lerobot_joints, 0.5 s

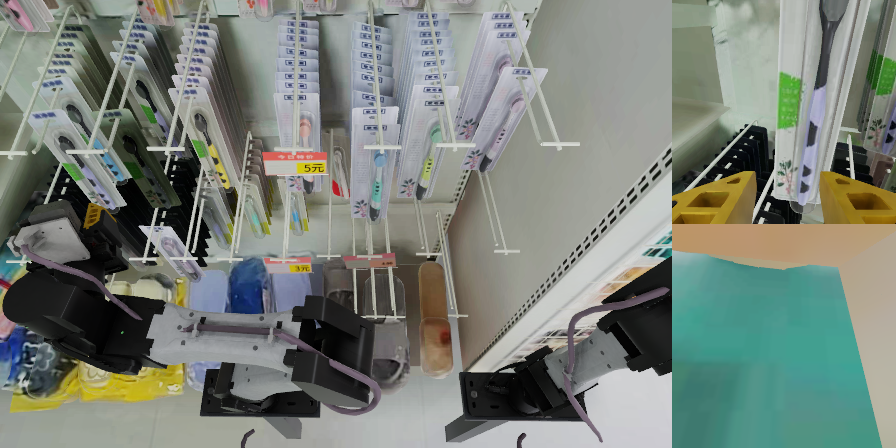R joints -65 91 94 -60 -47 -47, 270 -508 789, 83 -1 -56, -3 -100 -2, 94. L joints 83 50 38 9 67 1, 179 452 811, 96 29 -2, 29 -96 1, 30. Camera -151 80 1371, 49 2 -87, 1 -100 -2
{"right_j1.pos": -64.5, "right_j2.pos": 90.7, "right_j3.pos": 93.9, "right_j4.pos": -60.2, "right_j5.pos": -47.4, "right_j6.pos": -47.4, "right_grip.pos": 100, "left_j1.pos": 83.1, "left_j2.pos": 49.8, "left_j3.pos": 37.7, "left_j4.pos": 9.4, "left_j5.pos": 66.8, "left_j6.pos": 1.4, "left_grip.pos": 32}

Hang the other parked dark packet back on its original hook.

{"right_j1.pos": -64.5, "right_j2.pos": 90.7, "right_j3.pos": 93.9, "right_j4.pos": -60.2, "right_j5.pos": -47.4, "right_j6.pos": -47.4, "right_grip.pos": 100, "left_j1.pos": 76.0, "left_j2.pos": 57.6, "left_j3.pos": 41.4, "left_j4.pos": 14.4, "left_j5.pos": 68.8, "left_j6.pos": 1.1, "left_grip.pos": 33}
